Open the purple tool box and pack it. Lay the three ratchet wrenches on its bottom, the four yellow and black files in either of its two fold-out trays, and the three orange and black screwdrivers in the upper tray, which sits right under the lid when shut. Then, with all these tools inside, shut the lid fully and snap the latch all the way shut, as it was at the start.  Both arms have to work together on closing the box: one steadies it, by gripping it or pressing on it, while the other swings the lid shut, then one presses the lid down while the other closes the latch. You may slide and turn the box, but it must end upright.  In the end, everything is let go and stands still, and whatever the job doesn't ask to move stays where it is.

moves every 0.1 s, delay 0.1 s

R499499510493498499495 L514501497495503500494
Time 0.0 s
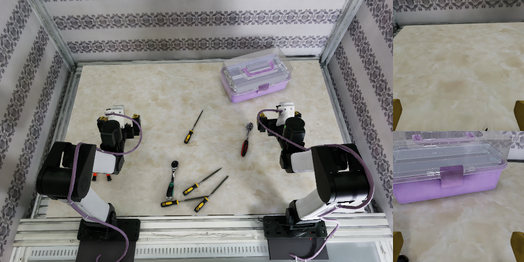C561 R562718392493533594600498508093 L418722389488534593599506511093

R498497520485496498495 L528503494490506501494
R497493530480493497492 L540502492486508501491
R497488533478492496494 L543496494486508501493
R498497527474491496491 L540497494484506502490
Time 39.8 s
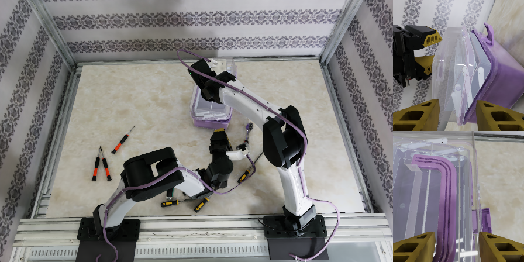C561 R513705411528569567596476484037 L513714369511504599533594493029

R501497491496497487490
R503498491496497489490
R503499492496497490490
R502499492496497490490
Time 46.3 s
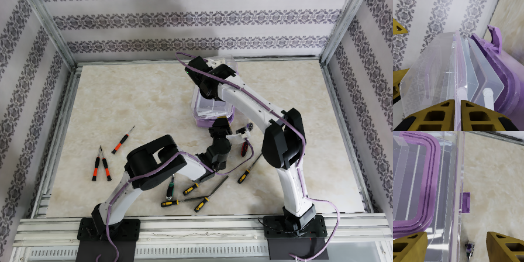C561 R517697404535572560592462492050 L515715385515504599535593491003

R489432515524503529500 L500503496
R501431514525503531500 L501504496
R514436511525503531500 L501504496
R521440515527503531500 L500504496
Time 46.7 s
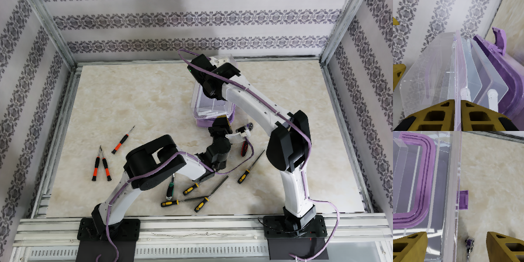C561 R519694401531573560594467491050 L515714385515503599538592491003

R524446520527503529500 L499504498
R520450523527501527500 L499504498
R516451525528500526500 L499504498
R516450525529499526500 L500504498
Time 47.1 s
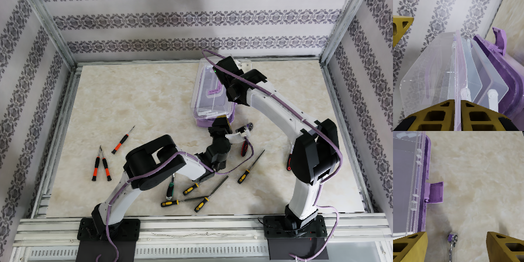C561 R535695397529575559595473486050 L515714385515503599538592491003

R504444528529499524500 L498500499499500499498
R491439532529498523500 L496497499499499495498
R479437534529498521500 L497497500499499495498
R478440532528498520500 L494491501498499489498
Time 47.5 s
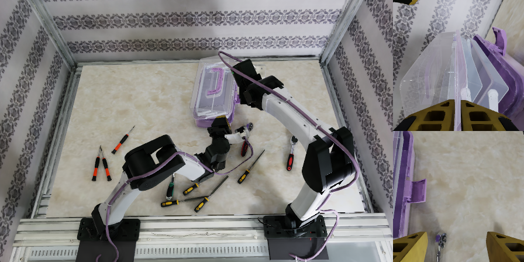C561 R543697396526576560597478486050 L514714384515503599540591491003

R481440530527500519500 L490486502498499484498
R481440529527500519500 L485481503497499478498
R483443528526500518500 L484478504496499474498
R485461521520502517500 L481478507496500472498
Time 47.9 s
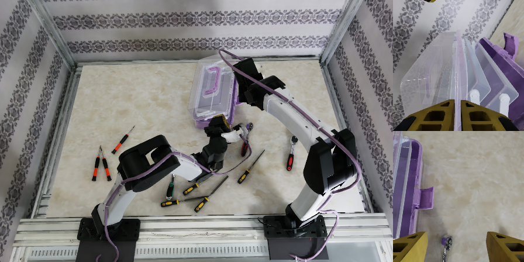C561 R541694397521574564598483487050 L511709383515503599553584490003

R488483513512504515500 L480479508495500472498
R491505505504505512496 L479482509495501473498
R492521499499505510495 L478484508495501473498
R494531493495504508494 L478487507495502474498
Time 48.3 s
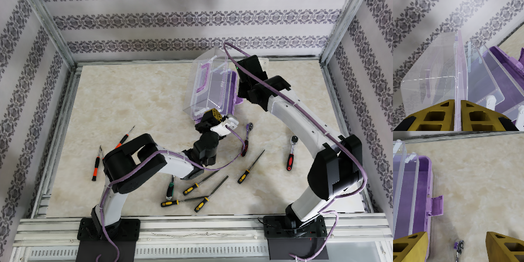C561 R539689397515572567599494484048 L504702384514501599576565489003

R496538488492504507500 L478489507495503474498
R495538487491504507500 L478492507495504475498
R495538487491504508500 L479494507495504476498
R495539487491505507495 L480496506494505476498
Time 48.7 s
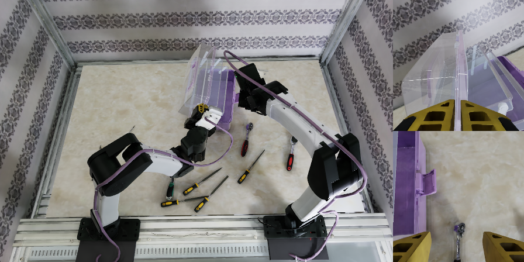C561 R539701390514582556598496481044 L493696386512500599593535489003

R495541487490505507495 L481498506494506476498
R495542487490505506495 L481501506494507476498
R495545487489505506500 L482503506495507477498
R496548487488504506500 L482506506495507478499
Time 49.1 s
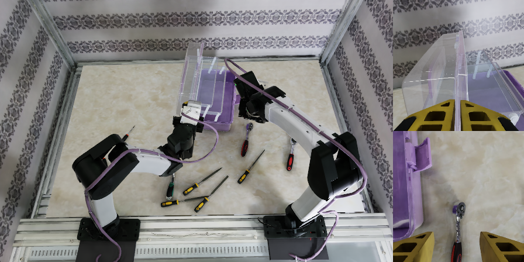C561 R540709384512587547598498478038 L485694387511500599599509489002

R496551486487504505500 L483508506495508479498
R497553486487505505495 L484510506495508479498
R498551486487505505495 L486510506495509481498
R498540492491504504500 L495508504497509488498
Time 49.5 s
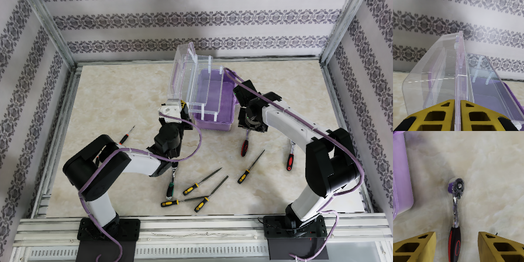C561 R540720377510593534597498476034 L475696388511499599597479489002

R497528500496503503500 L496509504497509489498
R496519505499503502500 L497509504497509490498
R497517506 L498508503498509492498
R497517506 L501507503498509494498
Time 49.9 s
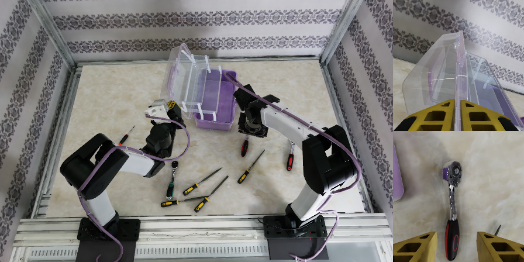C561 R540724375509596528597498474033 L468698389511500599590458490002

R498517506 L503506503499509495498
R498517507 L504506503500509497498
R498514507 L505505503500509498498
R497507507 L507503503501508500498
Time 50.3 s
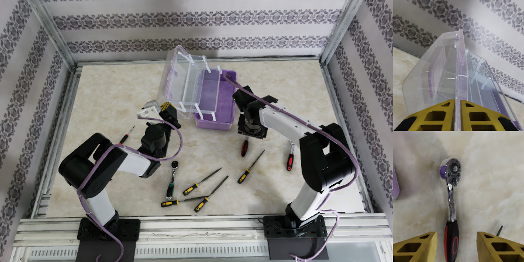C561 R540727374510596526596497473033 L465701390512501599584446491002

R498501507503500502500 L508502503502508501498
R498499505 L507503503502508500499
R499499502 L507502503502508500499
L509500503503508502499
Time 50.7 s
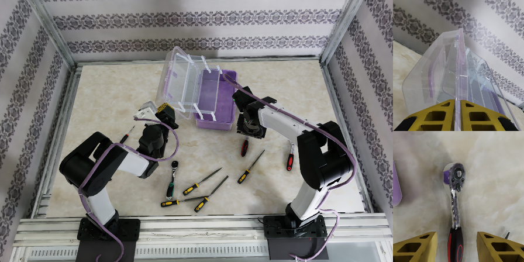C561 R539729376509596528596499472033 L463703390512502599579440492002

L511499503503508505499
L512497502503508507499
L512497502504508508499
L512497502504508508499
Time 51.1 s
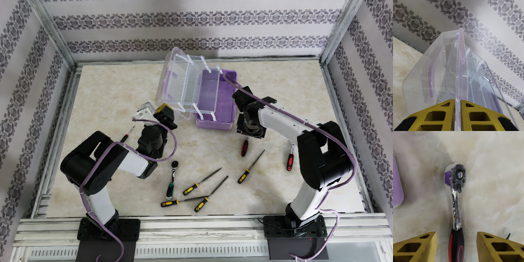C561 R539729376508596528596500472033 L462703390512502599577437492002

L512496502504508508499
L512496502504507508499
L511496501503506508499
L509496501503504508499
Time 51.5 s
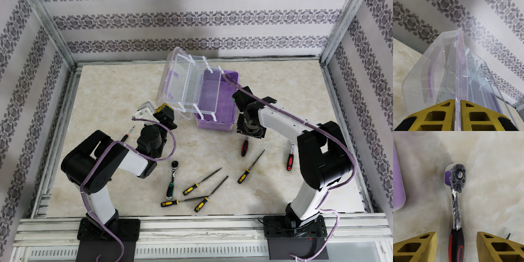C561 R539729376508596528596500472033 L463703391515501599577437489002

L507497501503503507499
L504498502502501506499
L502499501501500504499
L500500501500499503499
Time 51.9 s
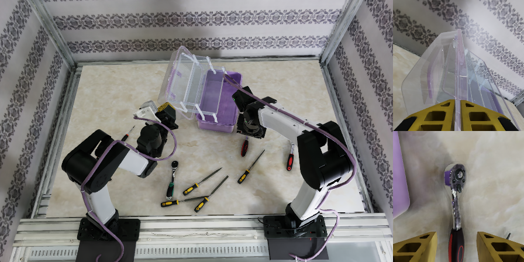C561 R539729376508596528596500472033 L465702391519500598579440484002

hold
L498502501
L498502501
L497502501
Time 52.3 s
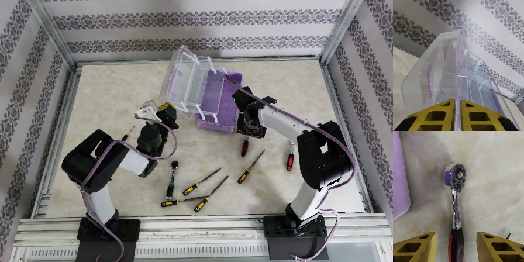C561 R539729376508596528596500472033 L465702391520499598580442483002

L497502501
L497502500
L498502500
L498502500
R497510507 L495504501498499497514
R495521514 L492506503498499494510
R496532512 L488510503497499487505
R498541510 L484507504498499479500
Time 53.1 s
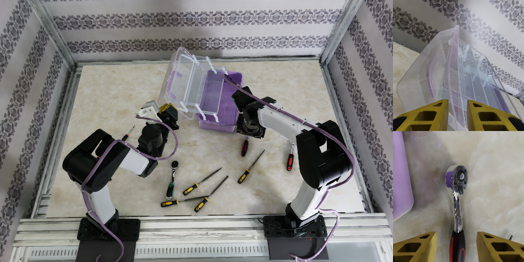C561 R538731377508596528596500473033 L465705391519504598581443486013

R500536506 L480504503499499472500
R501528505 L480499503501500467500
R500520507 L483493502502499465500
R500517507 L485488502502498464500
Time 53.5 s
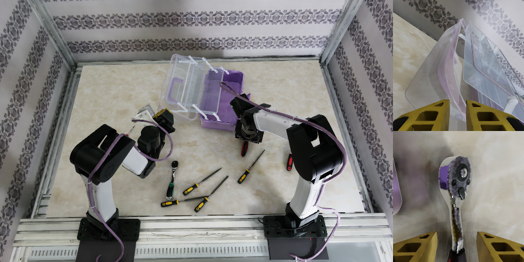C561 R539740377509596527596498473033 L460716392517512598575434496012

R501516506 L486484502503497465500
R501516505 L486484502503496466500
R502515503 L487487502503496468500
R503515502 L488487502503497470500
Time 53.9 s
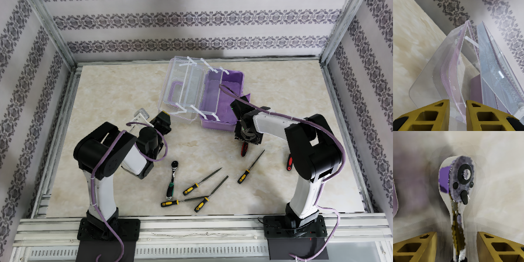C561 R538742377508596528596500473033 L457721393516516598560420503012

R503513501500500499467 L489487502503497471500
R503512502500500499467 L489487502503496472500
R503509502499500499488 L491488502502496473500
R504505502498501499490 L491489502500496473500
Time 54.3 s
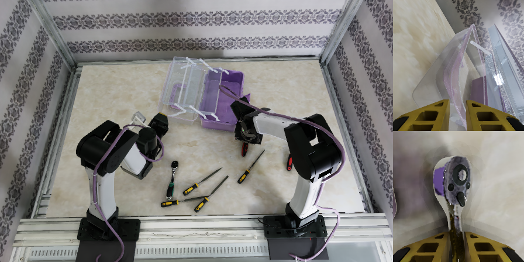C561 R538743378508595530597500474011 L455725393514519597546412510012

R504498502498501499490 L492490502499496475500
R504491502498501499490 L492493502497496476500
R503477504 L492495502496496478500
R502462505 L493496502496496478500
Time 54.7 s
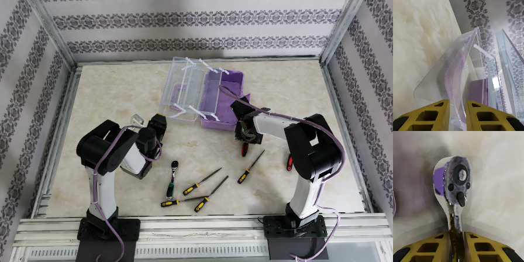C561 R539743377508596528597499474011 L454727393514523596533407517012

R499450510501501501490 L494495502496496479500
R496441516504500503490 L495494503496497479500
R495441519504500504490 L496492504497497481500
R494445520502500504490 L496491504498497483500
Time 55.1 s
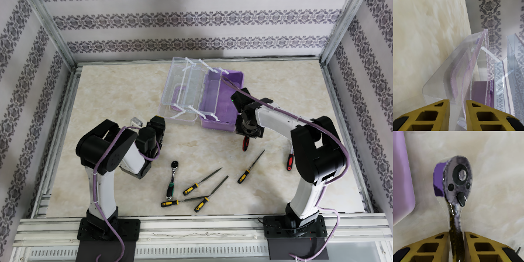C561 R538730380507596529597500474011 L453732392515529595521406526012

R492450522501499504490 L497488504500498485500
R490454524501499504490 L498483505503498486500
R488466528500498505490 L497479502505498487506
R486479532499498505490 L496477498506498489506
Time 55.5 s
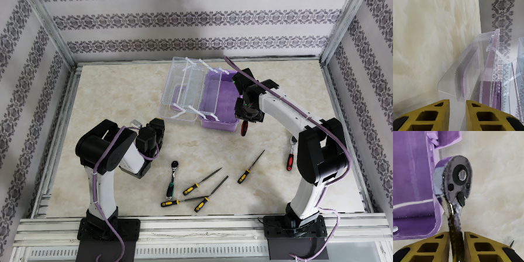C561 R534713388501595533597507476011 L453734391515534593518407531014

R484494537498498505490 L494475490506498490500
R482501539498497506490 L492473482507498490500
R480504542500497507490 L492468478508498489500
R480505543501497508490 L494465478509498489500
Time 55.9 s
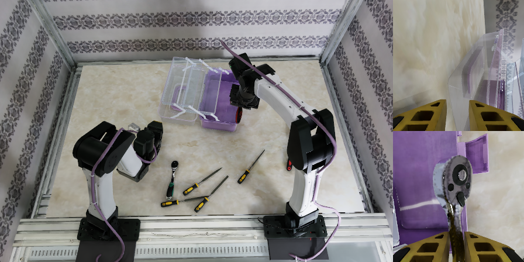C561 R529712397496595531597511478011 L451735387515536592519408533017

R479505545502497509490 L492465486510503494500
R479505546502497509490 L488466493510507500500
R478505546502497509490 L486470498509512506500
R478506545502497509490 L484475498507515510500
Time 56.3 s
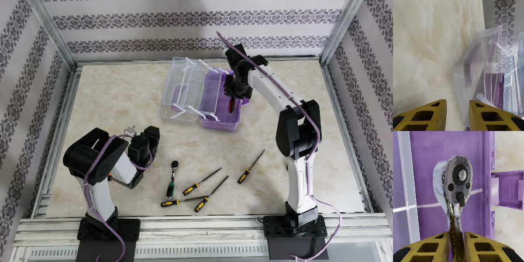C561 R522715410489594532597518481011 L448732381518536592524408532017

R485504531502498507490 L486481495505518513505
R492503517501498504490 L488487491503520515505
R498501508 L489491489502521516500
R499499509 L489492488501521517500
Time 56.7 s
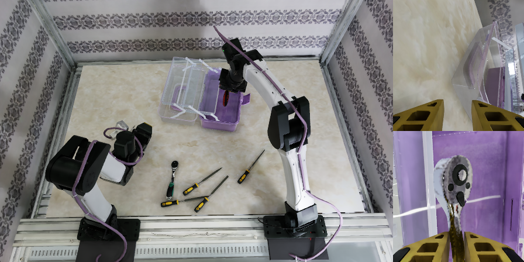C561 R518716417484593532596523483011 L442729381524538589543413526021

R499498510 L489493488501522517500
R499499510 L490492489501522517500
R499500509 L490491492502522517505
R499502505 L491488495503522517505
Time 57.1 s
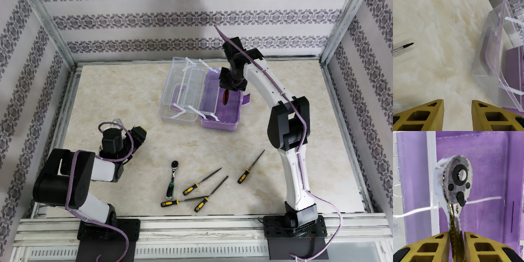C561 R518716418483593532596524484011 L436731377531549581564426520022

R498501503 L490486496504521517500
R499500502 L489486495504521517500
R499499502 L488487495503521517500
R499499502 L487487495503520517500
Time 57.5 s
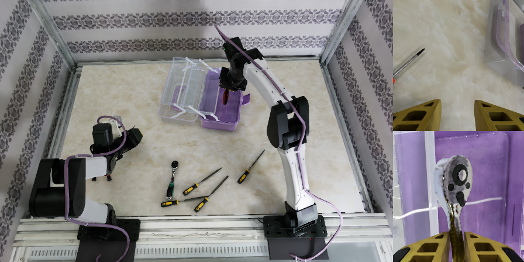C561 R518716419482593532596524483011 L432731375536558573580441507026

L486487495503520518505
L486488494503520518505
L485488494503519517500
L484488494504519517500
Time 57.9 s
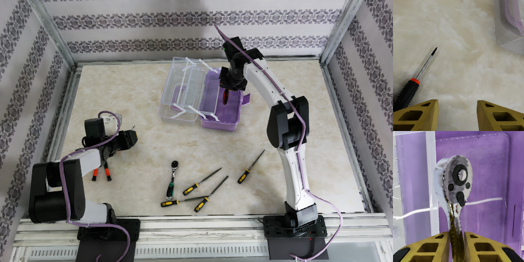C561 R518716419482593532596524484011 L426732373536569563592461490030

L484487495504519517500
L484487496504519517500
L489486499504513512500
L488488499504511511500
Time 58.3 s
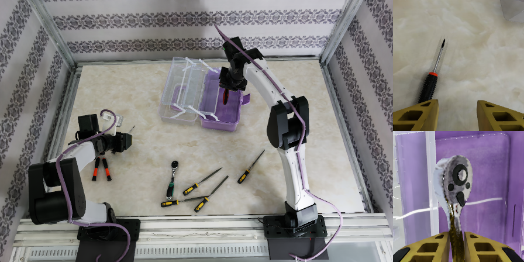C561 R518716419482593532596524484011 L423731370535576555593476473030

L487491498503509511500
L484490501503508511500
L486489504504504508500
L486489504504503507506
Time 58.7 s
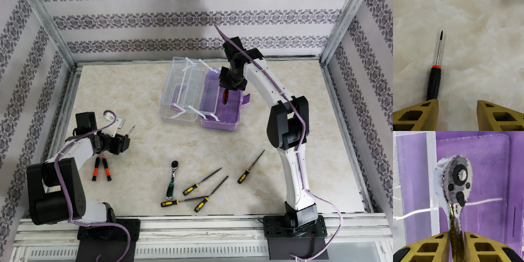C561 R518716419482593533596524484011 L421731368533580550591487461030

L486491503503503507506
L484491503503504509500
L484490505504504509500
L487491505503501506500
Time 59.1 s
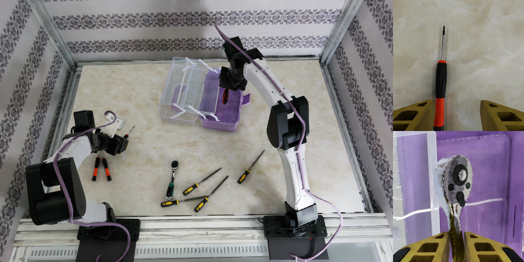C561 R518716419482593533596524484011 L419731367530583547588495453036

L490492505503499503500
L491492506503497501500
L492492507503496499500
L492491508503495499500
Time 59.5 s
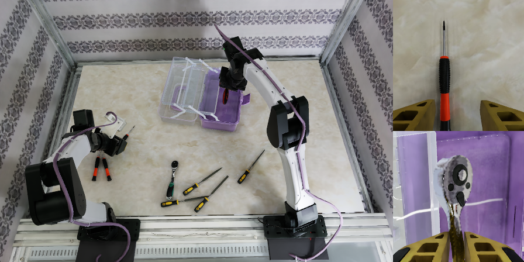C561 R518716419482593533596524484011 L418731366528584546586499449036

L493491508504494498500
L495492507503495498500
L497494505503496498500
L499494505503497499500
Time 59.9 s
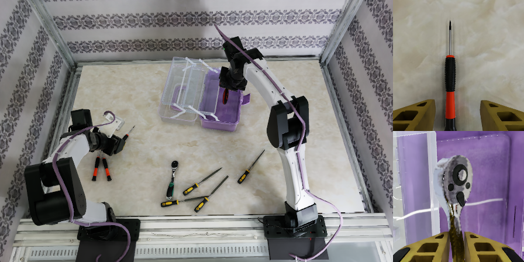C561 R518716419482593533596524484011 L416730367527584547587499451036

L500494505503498499500
L500494505503499499500
L500494505503500500500
L500495504503500500500
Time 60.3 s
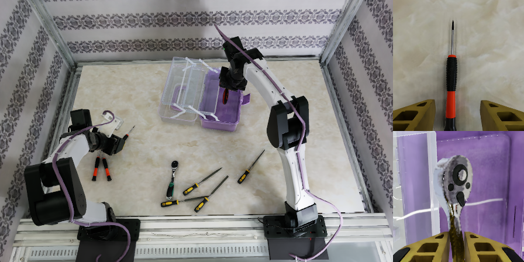C561 R518716419482593533596524484011 L416730367527584547588498453036

L500496504
L501497503
hold
hold
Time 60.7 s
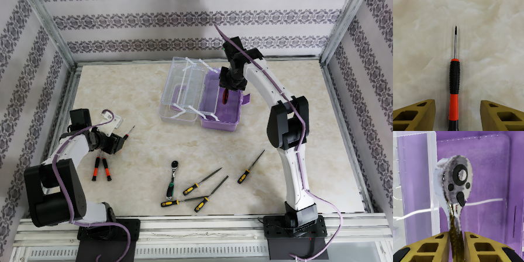C561 R518716419482593533596524484011 L415729368526583549589500453036

hold
R512498504 L500508510
R523497509500499500490 L500516520
R521506510 L501527520
R514517508 L504536513
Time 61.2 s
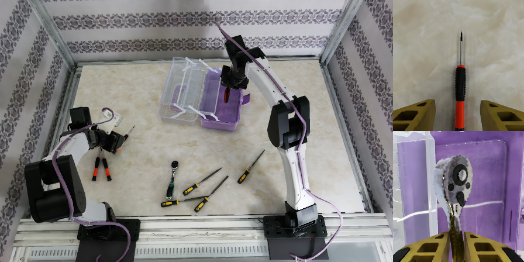C561 R520715421482592534596525484011 L414730372526582551589500454036

R501529502 L506534505
R492536499497498500490 L508532499499502500500
R490541495497498500490 L508531493497502500500
R489541494497498500490 L507529491496502500500
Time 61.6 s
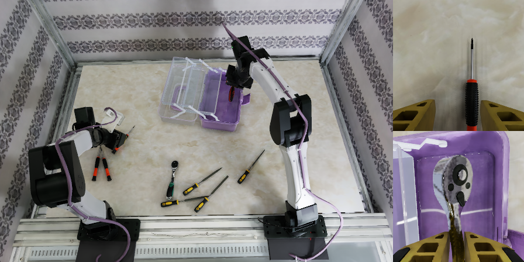C561 R524720425483592535595525483011 L414736376526581553589502454036

R488540494498498501490 L507526491495501500500
R487538496 L507526489495501500500
R489535495 L507526486494501500500
R490532493 L507527483494501500500
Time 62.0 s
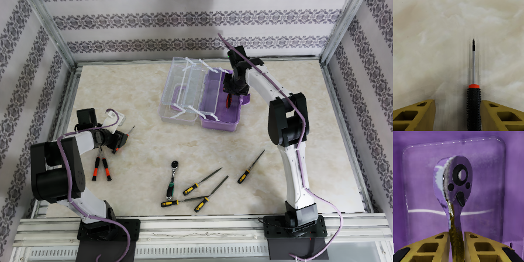C561 R522731424482592534596524484011 L415738378526580554588503453036

R493526490 L506525484494501500464
R495520488 L506524484494501500464
R497512488498500501514 L506520486493501500486
R497504489499500501506 L506517486492500500500
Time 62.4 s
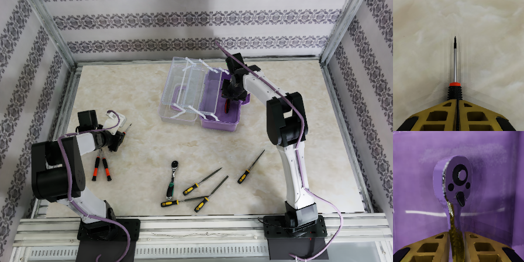C561 R521739422482593533596524485012 L415739378527579555588503453000

R497497489 L506510486492500500500
R500497485 L506503486492500500500
R504483482 L505489486492500500500
R507465483 L505475488493500501500
